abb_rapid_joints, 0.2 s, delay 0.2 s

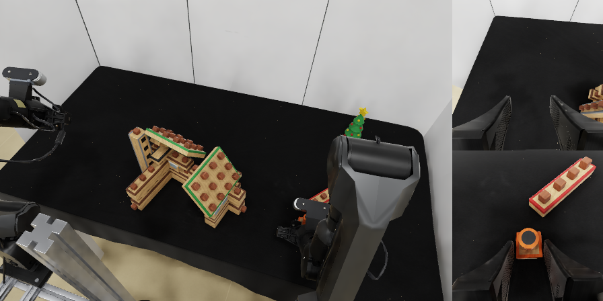R joints 8 114 -4 -1 -60 -1, 256 -270 18, 69 11 -71, 14 -99 -1, 37. L joints 13 46 -31 -5 36 7, 232 353 226, 65 12 -75, 18 -98 0, 49. Camera -133 -193 736, 60 20 -77, 32 -95 0
T_ROB_R: MoveAbsJ [8.4,114.3,-4.2,-0.6,-60.2,-1.0], vmax, fine, tool0;
T_ROB_R: g_MoveTo 36.8;
T_ROB_L: MoveAbsJ [13.1,45.7,-31.4,-5.4,36.2,6.8], vmax, fine, tool0;
T_ROB_L: g_MoveTo 48.7;

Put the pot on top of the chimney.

T_ROB_R: MoveAbsJ [8.5,113.8,-5.1,-0.2,-59.4,-1.5], vmax, fine, tool0;
T_ROB_R: g_MoveTo 0.0;
T_ROB_L: g_MoveTo 48.9;
